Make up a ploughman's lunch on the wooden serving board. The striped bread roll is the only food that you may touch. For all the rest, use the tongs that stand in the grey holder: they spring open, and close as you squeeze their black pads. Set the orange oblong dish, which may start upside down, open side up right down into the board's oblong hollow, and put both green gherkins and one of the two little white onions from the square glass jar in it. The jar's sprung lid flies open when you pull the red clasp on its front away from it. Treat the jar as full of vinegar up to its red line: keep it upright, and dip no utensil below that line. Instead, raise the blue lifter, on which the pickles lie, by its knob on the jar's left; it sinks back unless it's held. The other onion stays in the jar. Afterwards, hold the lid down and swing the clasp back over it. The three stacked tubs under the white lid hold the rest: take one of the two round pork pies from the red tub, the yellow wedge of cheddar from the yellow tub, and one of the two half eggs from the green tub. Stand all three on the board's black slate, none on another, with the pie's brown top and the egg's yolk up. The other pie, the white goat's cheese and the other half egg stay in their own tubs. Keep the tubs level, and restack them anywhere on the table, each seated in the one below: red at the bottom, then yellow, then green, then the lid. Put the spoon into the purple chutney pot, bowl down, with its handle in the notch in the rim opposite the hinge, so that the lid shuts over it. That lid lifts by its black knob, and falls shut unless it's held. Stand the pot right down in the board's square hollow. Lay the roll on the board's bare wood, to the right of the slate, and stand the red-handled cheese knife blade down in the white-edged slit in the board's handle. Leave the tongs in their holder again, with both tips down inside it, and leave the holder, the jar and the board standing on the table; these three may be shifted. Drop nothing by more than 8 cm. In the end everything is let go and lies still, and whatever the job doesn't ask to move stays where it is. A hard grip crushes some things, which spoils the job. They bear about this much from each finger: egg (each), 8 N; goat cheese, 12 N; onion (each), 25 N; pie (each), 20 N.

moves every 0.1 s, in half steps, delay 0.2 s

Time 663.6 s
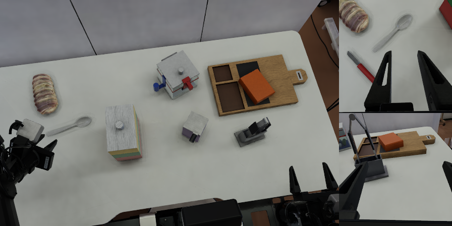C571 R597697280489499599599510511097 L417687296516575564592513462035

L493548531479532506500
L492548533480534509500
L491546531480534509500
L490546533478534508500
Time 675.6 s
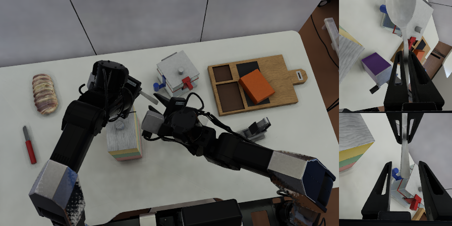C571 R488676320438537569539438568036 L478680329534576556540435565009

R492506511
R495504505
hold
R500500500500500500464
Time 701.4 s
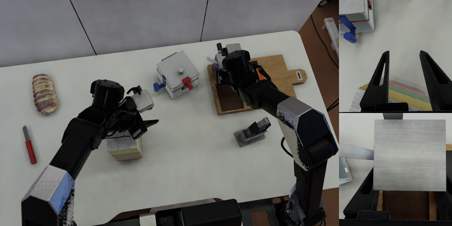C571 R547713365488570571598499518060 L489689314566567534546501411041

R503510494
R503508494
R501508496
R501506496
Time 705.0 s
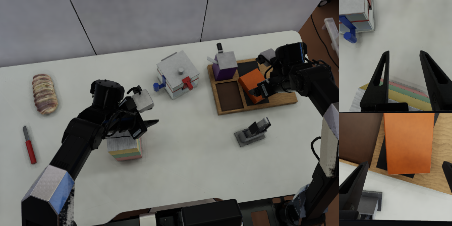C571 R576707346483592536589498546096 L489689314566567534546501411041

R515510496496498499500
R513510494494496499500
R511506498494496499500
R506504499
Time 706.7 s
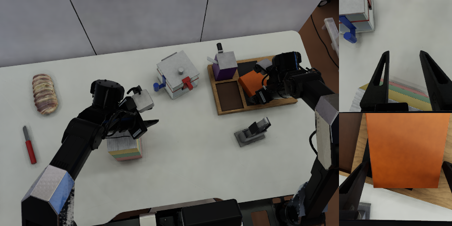C571 R578723346483594531587499549090 L489689314566567534546501411041

R500502498500500500487
R498502498500500500487
R498502498500500500487
R500466498
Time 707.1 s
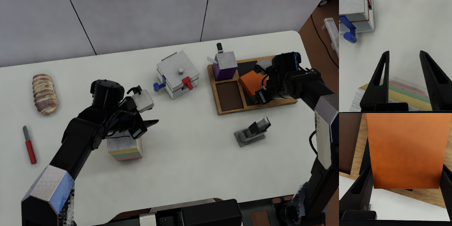C571 R578723346483594531587499549076 L489689314566567534546501411041

R500432498
R499440506
R498462512508500501490
R499486504
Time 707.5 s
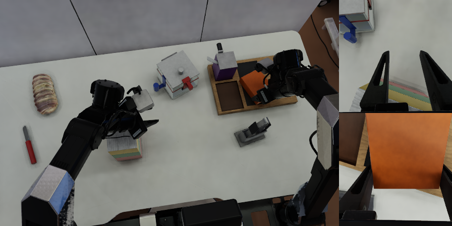C571 R578718344484595528587500549076 L489689314566567534546501411041

R502492502
R499494504
R499494504
R500494502
R500496502
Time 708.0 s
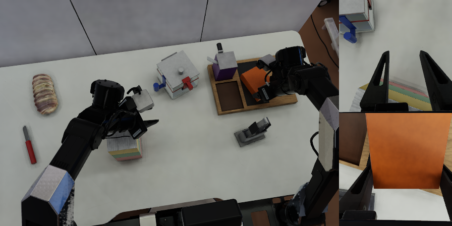C571 R578716345484594530587500549076 L489689314566567534546501411041

hold
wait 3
R492472488504494501490 L513494498505508495540
R484446477506488501490 L523488494508516491540
R476426472510484504490 L528486493508520491540
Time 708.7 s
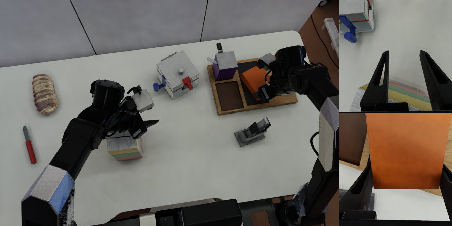C571 R578715345483594530587500549076 L489689314566567534545501411048

R479442480510488504490 L521492496505516495522
R477444478510488504490 L523492496505516493510
R475440469510484504490 L528488493506518491500
R469430466511482504490 L532486493508522491500
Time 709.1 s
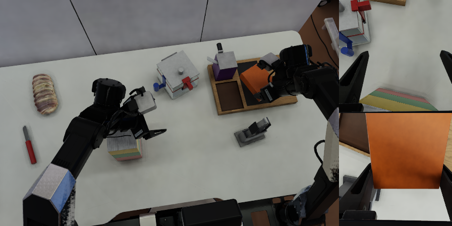C571 R575705341480592533583498555076 L493687313573562529536502407095

R478444476510486504490 L523490496507516493500
R473452469511484504490 L523492496505516493500
R467458458511480504490 L528488493506520491500
R459452446513474504490 L532486493508522489500
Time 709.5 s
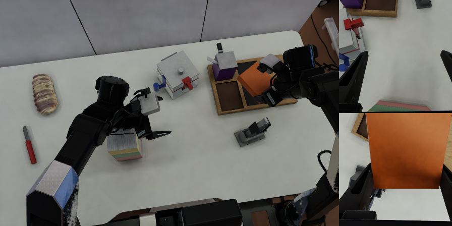C571 R571695336475590536578496563076 L497685312579556523524505403096

R470464460510482504490 L521492496505514495500
R467474456511482504490 L523492494505514495500
R459482446511476504490 L530486491508522491500
R456484438511474504490 L532486489508524489500
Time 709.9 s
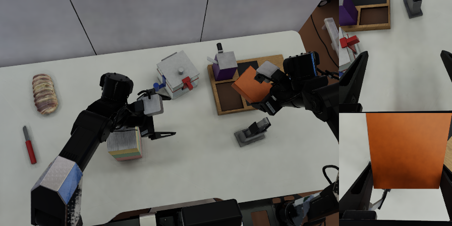C571 R565688328469587538569493572076 L502682311584551516514508401096

R452484435515474507490 L532488493506522489500
R451490433515472507490 L534486492508524489500
R453494433513472504490 L534486492508522491500
R454494435513472504490 L534486492508522491500
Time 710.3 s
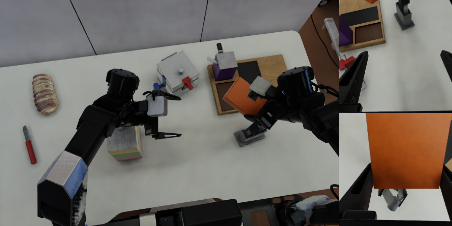C571 R558686319461583540558489581076 L507679309590544505499513401096

R458496440513474504490 L530486493508520491500
R463496445511476504490 L525490494506518491500
R469496454510480502490 L521492494503516492500
R482498473506488501490 L515496496503508496500
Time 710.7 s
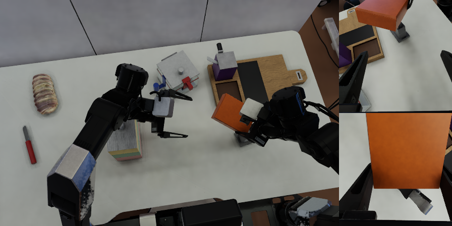C571 R550685308452579539545484588076 L513676307592539495486519403096

R489500484506488501490 L519498497503508496500
R493502491508488501490 L523498494503510496500
R493502491506488503490 L525498494503510496500
R495500491504490503490 L521502494503508496500
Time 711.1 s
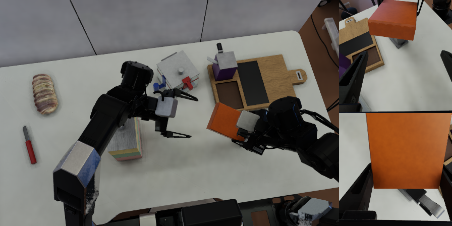C571 R547685304448576539537479590076 L516675307593536489481522404096

R497500493504492503490 L517498493503508496500
R497502495504492501490 L517498495503508496500
R497502493504492501490 L519500495503508496500
R495502495504492503490 L517500495503506496500
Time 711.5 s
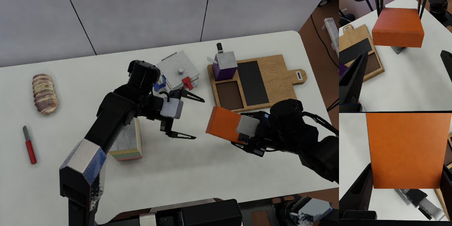C571 R546685302445574538531477592076 L520675306593534485476524406096

R497502495 L511500496
L505500497
hold
hold
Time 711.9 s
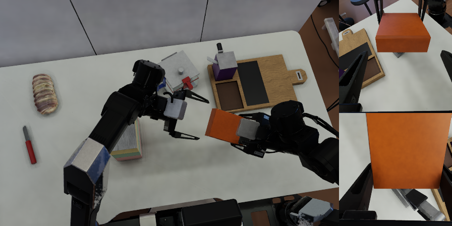C571 R545685302443573537528475593076 L522675305593533483474525407096

hold
hold
hold
hold
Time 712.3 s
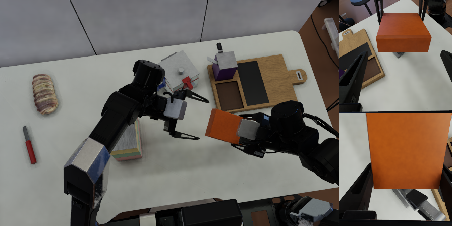C571 R545685301442573537528475593076 L522675305593533483474525407096

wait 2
L519508497
L534514494502500502500
L538518490
L523510494
L517508497
L518508499
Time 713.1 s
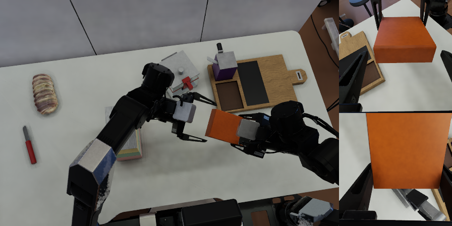C571 R545685301442573537528475593076 L527677304593533483473526407096

L519508495
L517510497
L514510498
L514510498
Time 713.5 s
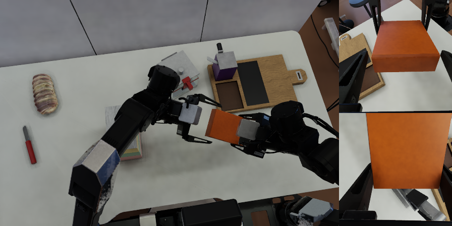C571 R545685301442573537528475593076 L531678303593533483473526407096

L514510498
L512510500
L508508501
L502506502
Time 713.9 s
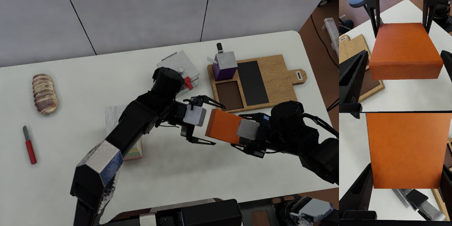C571 R545685301442573537528475593076 L533679303593533483473526407096

L500504502499498504466
L500504502499498504466
L502504502500500502478
L502502500500500500487
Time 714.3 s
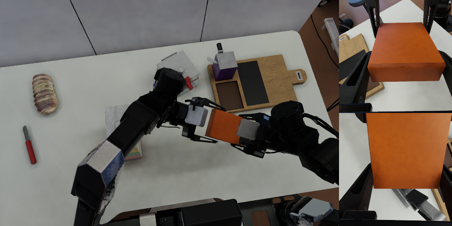C571 R545685301442573537528475593076 L534679303593534483474526407080

L500502500500500500487
L500500500500500500487
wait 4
R500500500500500500522
R500500500500500500522
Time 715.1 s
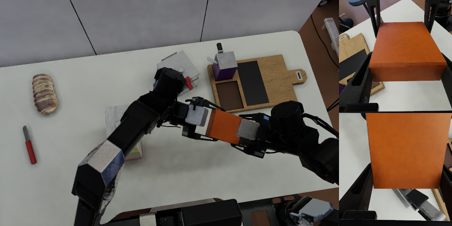C571 R545685301442573537528475593076 L534679303592534483474526407076

R500500500500500498516
hold
hold
hold
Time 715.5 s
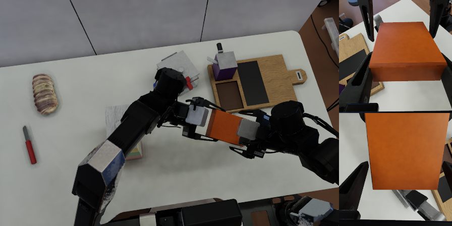C571 R545685302442573537528475593096 L534680303592534483473526407076

hold
R514482492
R525468484
R527460484
R518470491
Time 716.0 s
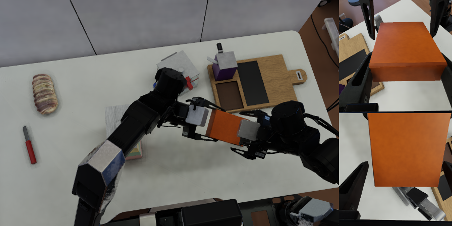C571 R546684300443574536527475593096 L534680303592534483473526407076

R515476493
R516480491
R515478493
R513480494
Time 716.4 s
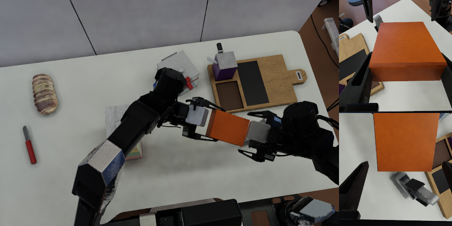C571 R550679298443574537527475593096 L534680303592534483473526407076

R511484494
R511486494
R509484493
R509484495
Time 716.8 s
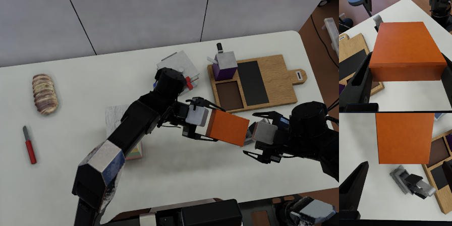C571 R552676297443574537527475593096 L534680303592534483473526407076

R507488497
R504494499 L500500500481494505490
L500500500462486508490
L500500502439476512490
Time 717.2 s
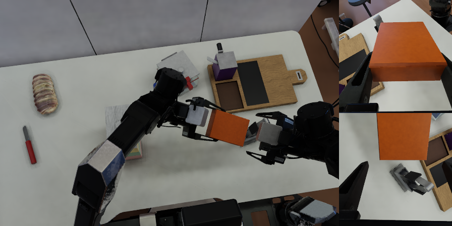C571 R553674296443573537527474593096 L534680303592534483474523406076

L500500500420470515490
L500500500408466517490
L500500500404464516490
L502500500402462518490
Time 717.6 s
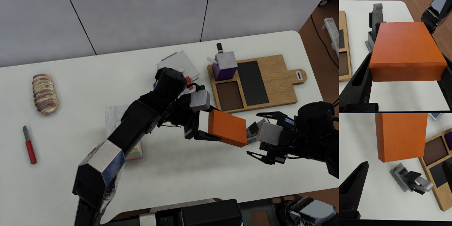C571 R553674296443573537527474593096 L534680303592535483492472404076

L500500500402462518490
L500498500402462518490
L500496500402462518490
L500494500402464518490
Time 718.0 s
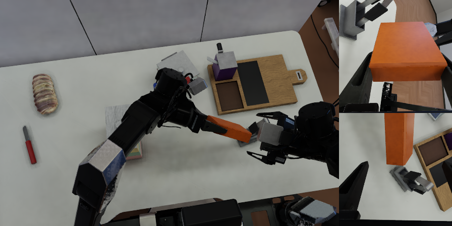C571 R554674296443573537527474593096 L534680303592534483522416451076

L500494500402464518490
L500496500402462518490
L500498500401462520490
L500500500408466519490
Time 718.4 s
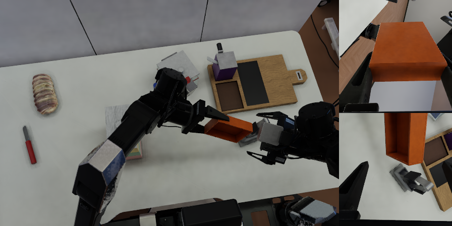C571 R554674296443573537527474593096 L534680303592534483538412528076

L500498500414468516490
L500498502429472512490
L500500500441478510490
L500500500471488505490
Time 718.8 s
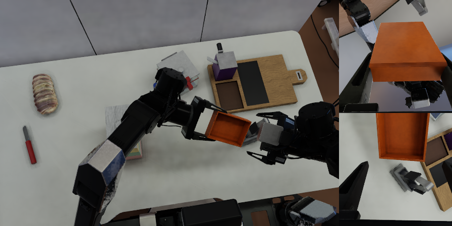C571 R554674296443573537527474593096 L534680303592535483532456584076

L500500500494498501490
hold
hold
hold
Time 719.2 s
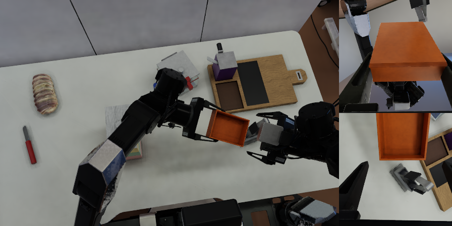C571 R554674296443573537527474593096 L534680303592535483527475593076

hold
R487518506
R478532512498500500500
R476540510
R483530507
R485526506
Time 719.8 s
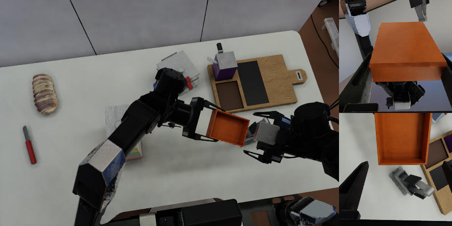C571 R551676297442572538528474593096 L534680303592535483527474593076

R485524507
R486526508
R488524508
R491520507
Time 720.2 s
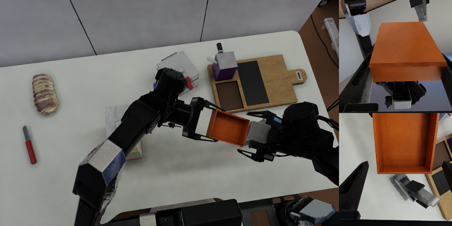C571 R549680299442572537527474593096 L534680303592535483527474593076

R491520507
R489520506
R489518506
R493514503
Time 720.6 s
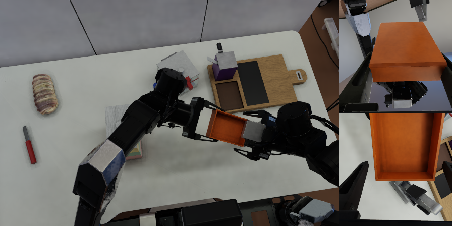C571 R547682300442573537527475593096 L534680303592535483527474593076

R498510502
R500508502498500498465
R500506502498500498465
R500506502498500498478
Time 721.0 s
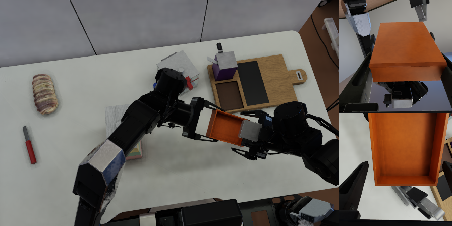C571 R546684300442573537527475593090 L534680303592535483527474593076

R500506502498500498487
R498506502498500498487
R500504500498500498487
hold
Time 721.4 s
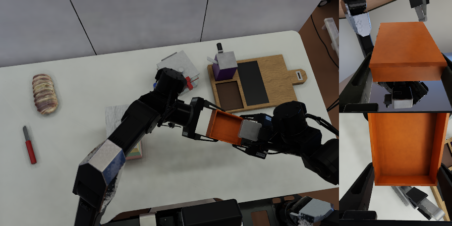C571 R546684301442573536527475593076 L534680303592535483527474593076

hold
hold
hold
L500500500500500500522
L500500500500500500522
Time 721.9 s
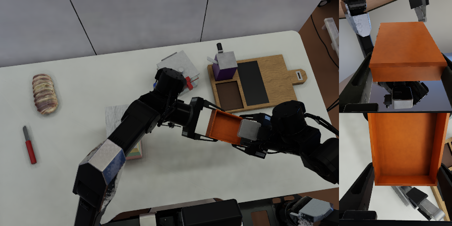C571 R546684301443574536527475593076 L534680303592535483527474593076

L500500500500500500516
R498496502
R498494502
R498496500
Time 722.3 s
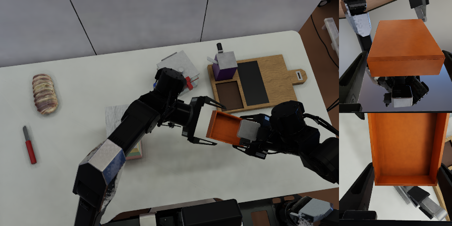C571 R546685300444575535527476593076 L534680303592535483527474593096

hold
L473490505
L445478511
L426472518
L444476517
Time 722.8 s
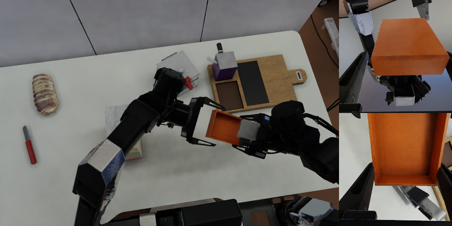C571 R546685301444575536527476593076 L532679302592535481528474592096

R501504508498508502490 L445480515511494504500
R504508515494514501490 L436482515521494508500
R504510515494514499490 L436480515521492508500
R505514519490516498490 L434480519527490509500
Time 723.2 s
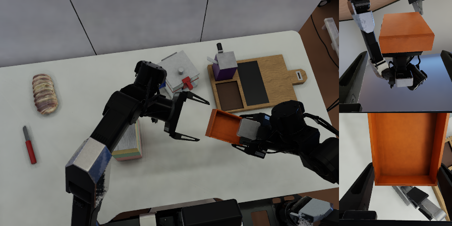C571 R546685301444574537529477593076 L520676305592537484528470591096

R504516523490518498490 L428486518532490514500
R505512519492512497490 L449488512521492510500
R505512519492514499490 L447486511521490508500
R504512523490518498490 L439488514531492511500
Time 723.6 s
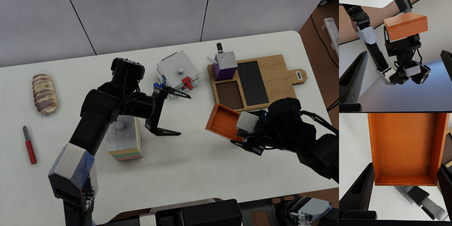C571 R546687304447576538538481591076 L508673308589545497525455586096

R503510519494514499490 L449490512523492508500
R503512521492514499490 L447488513523490510500
R506514523490518498490 L437492513530490513500
R505512519494514499490 L449492512521492510500
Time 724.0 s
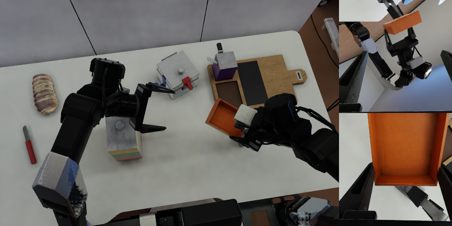C571 R547688307451578539546486588076 L499670310587549509525443578096

R505514519492514499490 L445492511520492512500
R504516523490518498490 L436496515528494517500
R505514519492514497490 L447500513518492511500
R505516519492514497490 L446496509518492513500
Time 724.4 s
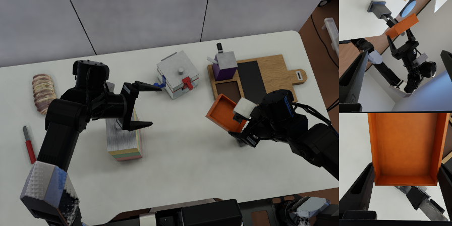C571 R547690310455580540555490583076 L489669313582554521527432568096

R506516521490518498490 L435502513525494522500
R505512519494514499490 L445502511517494517500
R505514519492514499490 L445500511515494519500
R504516521490518498490 L435502513520496526500
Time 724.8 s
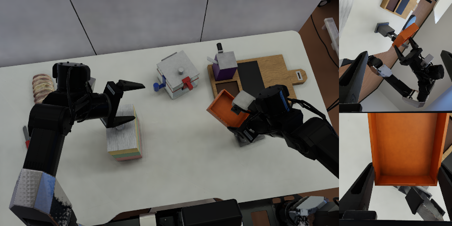C571 R548692313459582540563493578076 L478669315574558533533425558096

R505514519492514499490 L445500513515494519500
R505516519492512499490 L443498513515494519500
R506518521490518498490 L433500513520496528500
R505514519492514499490 L443498511513494520500
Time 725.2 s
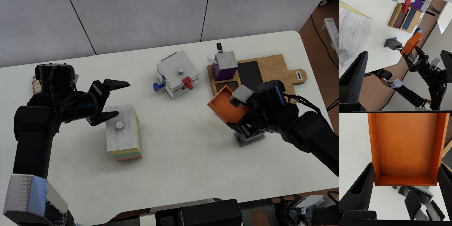C571 R548694316463584539569497572076 L468670318565564541542424550096

R505518519492514497490 L443498511513494520500
R506520521490518498490 L433502513518496527500
R505516519492514499490 L445500511513496520500
R505518519492514497490 L446504509513496520500
